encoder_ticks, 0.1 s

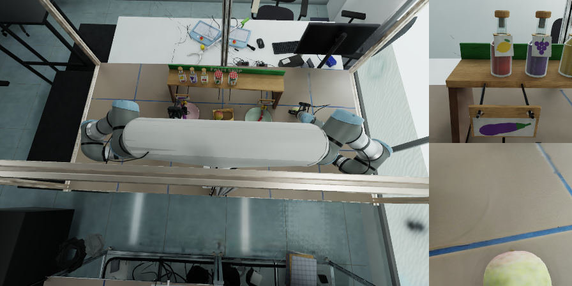R joints 44 -101 92 -32 85 70, 512 -631 55, 58 -12 -81, -20 -98 -1, 88. L joints -13 -85 -123 -123 -34 -73, 447 321 247, 92 -3 -39, -3 -100 1, 62. Camera -233 23 1540, 29 2 -96, 4 -100 -1
2554,897,3091,1685,3015,2840,88,1903,1078,652,643,1664,1215,62

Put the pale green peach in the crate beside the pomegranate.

2564,919,3056,1699,3023,2833,88,1903,1078,652,643,1664,1215,62
